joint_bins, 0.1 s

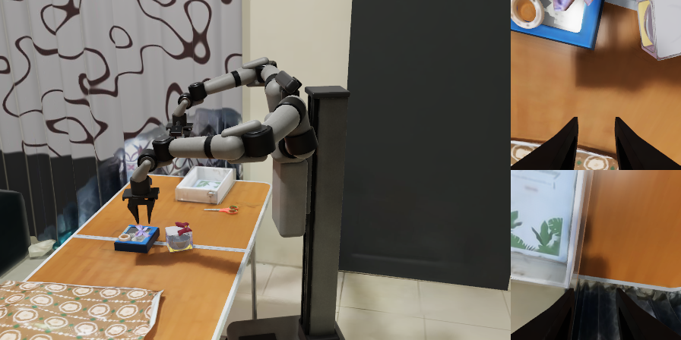R joints -81 91 -75 -113 7 20 -75, 387 -382 169, 0 1 -100, 99 -17 0, 34. L joints -74 53 -66 -98 -2 29 -80, 523 215 134, -1 0 -100, -100 10 1, 30. Torso joints 509. Base. Camera 439 1741 838, -16 -93 -34, -99 17 0

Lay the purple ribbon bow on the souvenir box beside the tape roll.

128 128 128 128 128 128 128 96 128 128 128 128 128 128 128 88 128 128 128 128
